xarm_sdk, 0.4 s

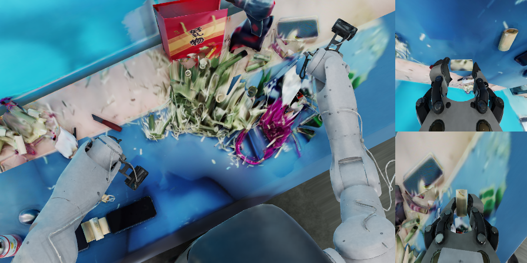R 487 -608 77, 31 -52 -79, -86 -50 -1, 26. L 495 194 60, 13 6 -99, -44 90 0, 48. Camera 210 28 1276, 20 -10 -97, -46 -89 0
right.set_servo_cartesian([487.0, -608.0, 77.0, -179.5, -37.5, -60.1])
right.set_gripper_position(183)
left.set_servo_cartesian([494.5, 193.9, 60.3, -179.9, 8.1, -153.6])
left.set_gripper_position(338)

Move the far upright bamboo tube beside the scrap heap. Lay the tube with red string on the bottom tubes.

right.set_servo_cartesian([475.3, -548.8, 97.2, -180.0, -38.0, -51.7])
right.set_gripper_position(86)
left.set_servo_cartesian([450.7, 234.2, 65.5, -179.7, 5.8, -137.2])
left.set_gripper_position(251)
